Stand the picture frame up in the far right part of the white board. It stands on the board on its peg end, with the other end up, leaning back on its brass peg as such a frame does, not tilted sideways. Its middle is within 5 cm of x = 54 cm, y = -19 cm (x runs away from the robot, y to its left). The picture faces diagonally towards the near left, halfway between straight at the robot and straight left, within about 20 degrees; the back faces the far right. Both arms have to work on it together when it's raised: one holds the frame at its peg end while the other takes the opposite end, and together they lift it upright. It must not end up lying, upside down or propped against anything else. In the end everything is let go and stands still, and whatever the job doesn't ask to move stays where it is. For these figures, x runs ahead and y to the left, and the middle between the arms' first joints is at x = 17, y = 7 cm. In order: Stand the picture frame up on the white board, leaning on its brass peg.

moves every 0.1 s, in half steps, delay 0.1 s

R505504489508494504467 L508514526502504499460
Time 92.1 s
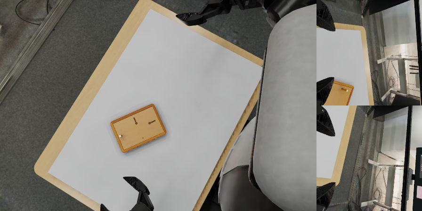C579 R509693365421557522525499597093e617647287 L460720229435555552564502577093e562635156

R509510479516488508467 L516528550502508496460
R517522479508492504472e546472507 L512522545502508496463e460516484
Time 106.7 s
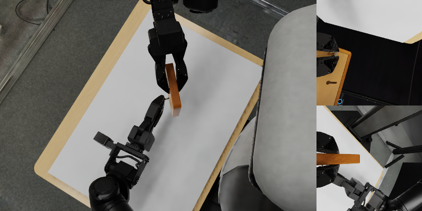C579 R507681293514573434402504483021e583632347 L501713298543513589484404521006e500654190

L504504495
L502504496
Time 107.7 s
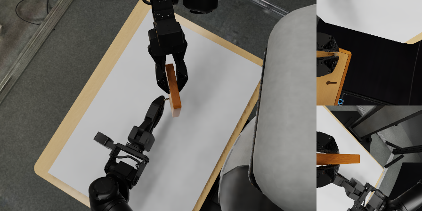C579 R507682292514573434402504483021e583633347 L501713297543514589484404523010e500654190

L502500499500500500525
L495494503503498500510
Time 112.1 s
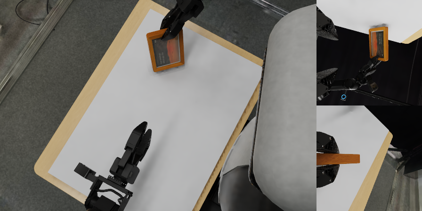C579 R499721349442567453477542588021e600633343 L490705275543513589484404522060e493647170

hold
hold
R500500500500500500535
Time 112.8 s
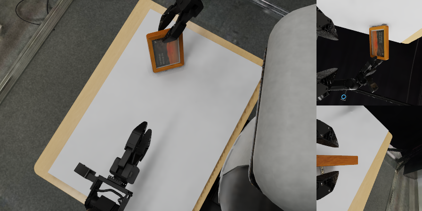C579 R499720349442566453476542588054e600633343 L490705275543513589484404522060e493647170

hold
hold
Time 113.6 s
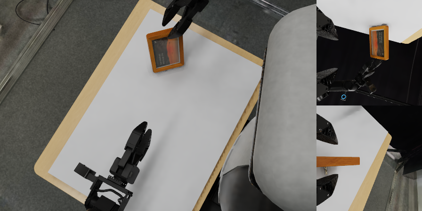C579 R504714353442566452476542587064e605628346 L490705275543513589484404522060e493647170

R541446535
R538454530
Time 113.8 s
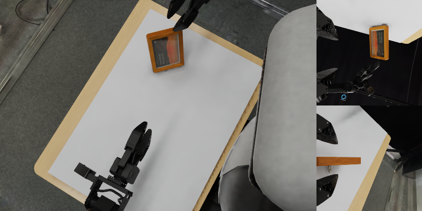C579 R508708357442566452476542587064e608624347 L490705275543513589484404522060e493647170

R534460525
R519478513
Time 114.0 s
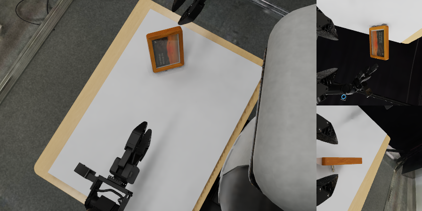C579 R511704359442566452477542587064e611620349 L490705275543513589484404522060e493647170

R506492505
hold
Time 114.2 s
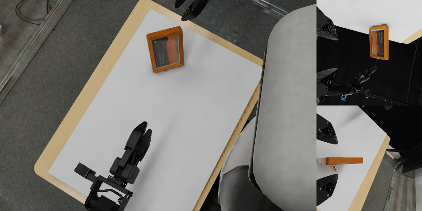C579 R512704360442567453477542588064e612619349 L490705275543513589484404522060e493647170

hold
hold
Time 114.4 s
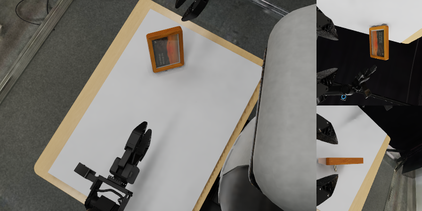C579 R512704360442566453477542588064e612619349 L490705275543513589484404522060e493647170

hold
hold
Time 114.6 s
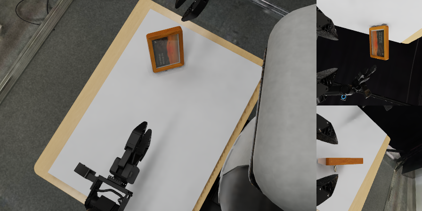C579 R512703360442566452476542588064e612619349 L490705275543513589484404522060e493647170

hold
hold
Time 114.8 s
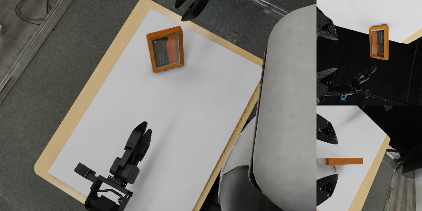C579 R512703360442566452476542588064e612619349 L490705275543513589484404522060e493647170

hold
hold
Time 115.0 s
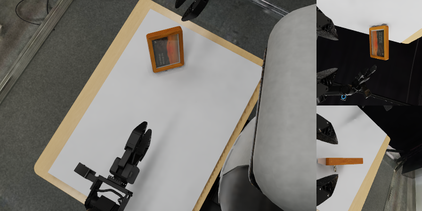C579 R512703360442566452476542588064e612619349 L490705275543513589484404522060e493647170

hold
hold
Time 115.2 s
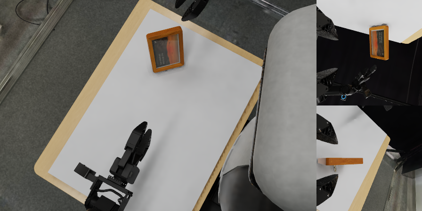C579 R512703360442566452476542588064e612619349 L490705275543513589484404522060e493647170

hold
hold
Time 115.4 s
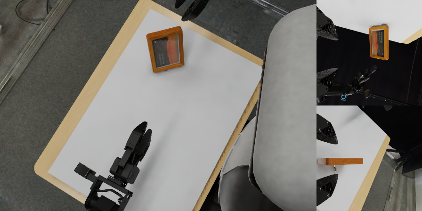C579 R512703360442566452476542588064e612619349 L490705275543513589484404522060e493647170

done
